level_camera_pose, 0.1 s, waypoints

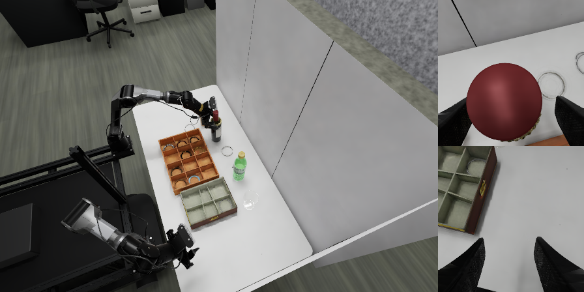R -102 927 178, 49 79 36, 59 1 -81, 50. L -23 962 800, 57 82 7, 12 0 -99, 82. Camera 1133, 0 83 55, 100 0 0
R474732294549579536559501419050 L494740450557582507512500401082

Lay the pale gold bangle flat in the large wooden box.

R474732294548580536559501419050 L495739451559580508512500401082
